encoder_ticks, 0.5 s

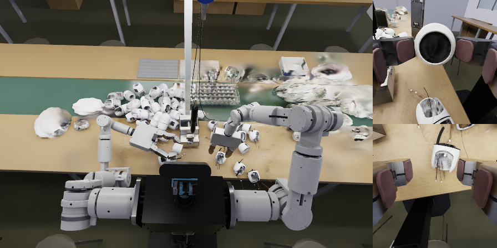R joints 43 88 106 95 -20 38 37, 393 -218 125, 4 2 -100, -24 -97 -3, 91. L joints -111 -94 88 -94 -81 112 61, 384 39 186, -26 -94 -20, -97 25 8, 47. Camera -190 8 1415, 52 -1 -85, 2 -100 2
2534,3050,3256,3132,1817,2479,2473,91,785,977,3048,976,1121,3317,2740,47

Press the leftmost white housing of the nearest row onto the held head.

2520,3043,3227,3104,1839,2516,2548,91,785,978,3050,979,1119,3313,2798,31
